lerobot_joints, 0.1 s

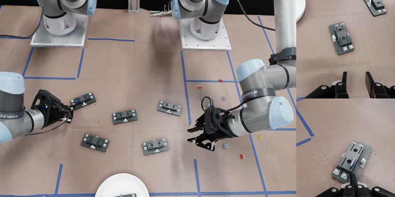R joints 80 -55 95 -87 -72 -162, 469 -239 20, -60 42 -68, 57 82 0, 0. L joints -79 -118 -98 -66 58 111, 606 217 75, -9 -56 -82, -99 11 4, 32. Camera 871 14 798, -50 6 -86, 2 100 6
{"right_j1.pos": 79.9, "right_j2.pos": -55.1, "right_j3.pos": 95.4, "right_j4.pos": -87.3, "right_j5.pos": -72.3, "right_j6.pos": -162.4, "right_grip.pos": 0, "left_j1.pos": -78.5, "left_j2.pos": -118.5, "left_j3.pos": -98.3, "left_j4.pos": -66.5, "left_j5.pos": 58.0, "left_j6.pos": 111.2, "left_grip.pos": 37}

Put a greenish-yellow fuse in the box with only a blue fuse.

{"right_j1.pos": 79.9, "right_j2.pos": -55.1, "right_j3.pos": 95.4, "right_j4.pos": -87.3, "right_j5.pos": -72.3, "right_j6.pos": -162.4, "right_grip.pos": 0, "left_j1.pos": -65.1, "left_j2.pos": -125.1, "left_j3.pos": -102.0, "left_j4.pos": -70.1, "left_j5.pos": 41.4, "left_j6.pos": 123.8, "left_grip.pos": 36}
